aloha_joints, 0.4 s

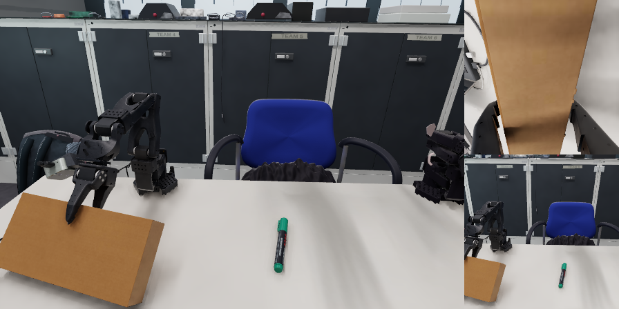R joints 16 -25 37 46 2, 224 -63 86, 51 -14 -85, -81 24 -53, 47. Camera 640 161 387, -91 5 -41, 5 100 1
[0.272, -0.435, 0.644, 0.801, 0.037, 0.42]

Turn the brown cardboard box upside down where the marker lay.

[0.243, -0.644, 1.028, 0.597, 0.271, 0.65]
